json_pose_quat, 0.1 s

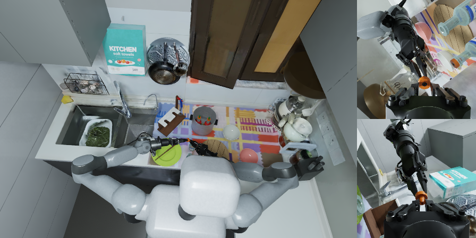R 449 -14 208, 48 86 18, 23 -32 92, 13. L 452 17 216, 28 -95 -15, 52 28 -81, 26. Camera -89 42 1349, 52 3 -85, 9 -100 2
{"right": {"position": [0.449, -0.014, 0.208], "rotation": [0.056, 0.273, 0.578, 0.767], "gripper": 0.013}, "left": {"position": [0.452, 0.017, 0.216], "rotation": [0.285, 0.122, 0.748, -0.587], "gripper": 0.026}}

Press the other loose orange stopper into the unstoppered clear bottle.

{"right": {"position": [0.448, -0.014, 0.208], "rotation": [0.055, 0.273, 0.576, 0.769], "gripper": 0.029}, "left": {"position": [0.451, 0.016, 0.215], "rotation": [0.285, 0.121, 0.748, -0.587], "gripper": 0.016}}
